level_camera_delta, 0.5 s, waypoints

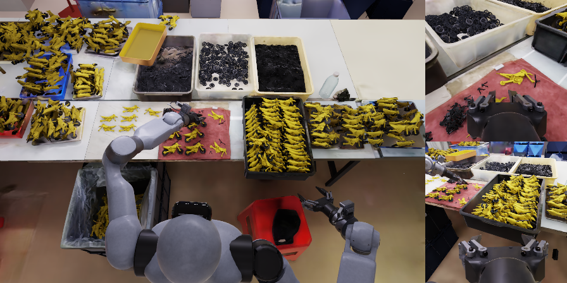R 421 1068 365, -28 59 75, 94 1 34, 90. L -40 1235 869, 49 66 57, 77 -2 -64, 29. Camera 1274, 1 87 49, 100 -1 0

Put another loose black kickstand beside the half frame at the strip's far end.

L472477533497491505501
